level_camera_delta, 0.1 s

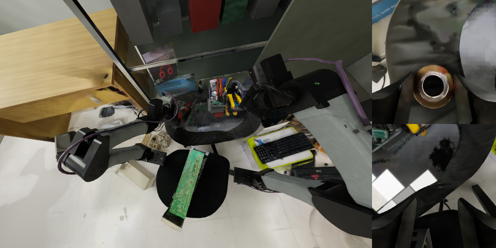R 234 428 218, 23 86 46, 84 6 -53, 51. L -162 629 332, 33 60 73, 91 1 -42, 48. Camera 657, -9 93 35, 100 10 0

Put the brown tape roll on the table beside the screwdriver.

R500500500500500500501 L518498512510505494457
